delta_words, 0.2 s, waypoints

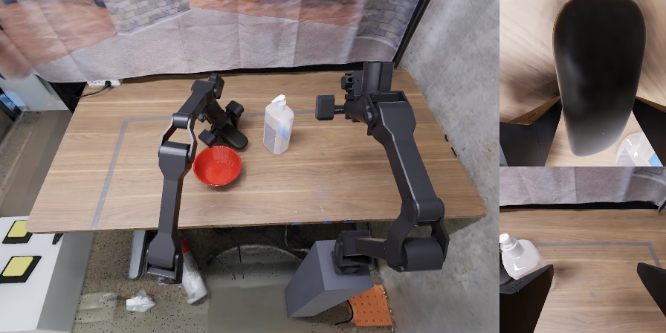R 257 540 560, -6 61 79, 100 1 7, 85. L -76 804 669, 31 95 8, 65 -27 71, 64. Camera 834, 0 84 55, 100 0 0

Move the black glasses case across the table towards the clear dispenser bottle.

R right 0 tipaway 0 L down 4 tipaway 0 open 15
